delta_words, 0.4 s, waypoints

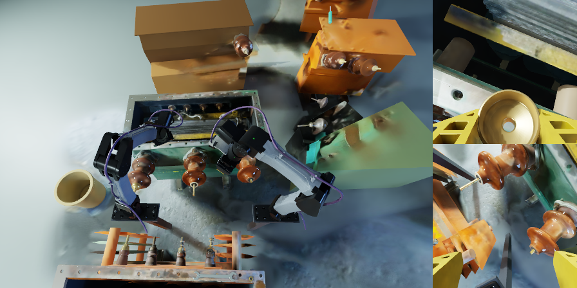R 50 756 316, -27 96 13, 51 3 86, 73. L -279 974 526, -16 93 34, 90 -1 44, 37. Camera 1767, 1 89 45, 100 -1 0

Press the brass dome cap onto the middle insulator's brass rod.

R left 40 down 20 near 60 tipnear 1 ccw 12 tipright 3 close 6 L left 2 near 10 tipnear 12 cw 1 tipright 5 close 11
